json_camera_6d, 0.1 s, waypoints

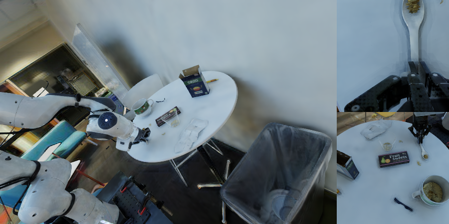R -128 151 911, 28 35 90, 84 -55 -4, 10. Camera 515, -50 -71 -50
{"arm": {"position": [-0.128, 0.151, 0.911], "rotation": [-0.476, -0.761, 0.442, 0.835, -0.548, -0.044], "gripper": 0.010}}

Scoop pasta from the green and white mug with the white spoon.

{"arm": {"position": [-0.126, 0.153, 0.911], "rotation": [-0.478, -0.754, 0.451, 0.832, -0.553, -0.042], "gripper": 0.000}}
